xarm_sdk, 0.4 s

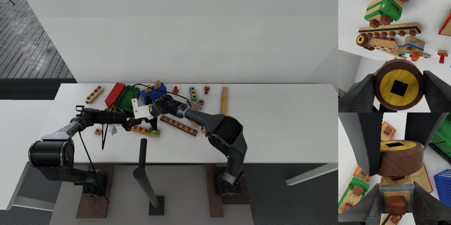R 286 69 140, 27 42 -87, 89 23 39, 31. L 272 117 147, 28 -80 -52, 84 47 -27, 51. Camera -175 -37 889, 54 0 -84, 0 -100 0
right.set_servo_cartesian([286.5, 69.5, 140.4, 156.0, -18.2, 112.2])
right.set_gripper_position(285)
left.set_servo_cartesian([272.2, 117.3, 147.1, -152.9, 54.1, 141.7])
left.set_gripper_position(476)

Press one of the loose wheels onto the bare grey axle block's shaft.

right.set_servo_cartesian([286.8, 70.3, 141.4, 155.9, -18.3, 112.1])
right.set_gripper_position(0)
left.set_servo_cartesian([274.6, 118.3, 148.6, -152.6, 54.3, 141.6])
left.set_gripper_position(93)
